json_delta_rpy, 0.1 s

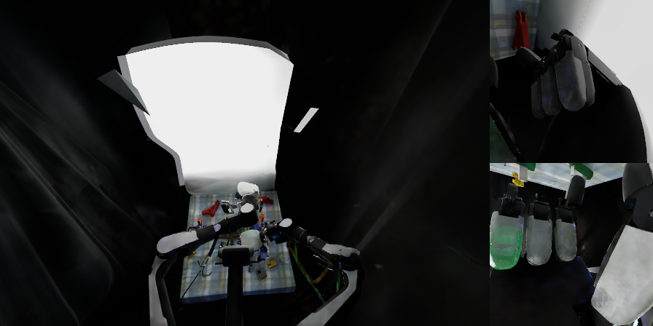R 336 -52 53, -73 14 -67, -12 -99 -7, 45, tips 52 113 66, 60 43 73, 27 85 -6, 44 78 -15, 57 75 -29. L 524 -47 196, 4 -34 -94, 100 -1 5, 22, tips 38 -96 71, 42 -51 77, 19 -77 4, 34 -75 -9, 48 -74 -22. Camera -47 -45 1183, 64 0 -77, -3 -100 -3

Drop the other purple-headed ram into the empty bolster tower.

{"right": {"position": {"x": -2.3, "y": 1.8, "z": -4.5}, "rotation": {"roll": 0.2, "pitch": -0.1, "yaw": 0.2}, "grip": 0.34}, "left": {"grip": 0.30}}
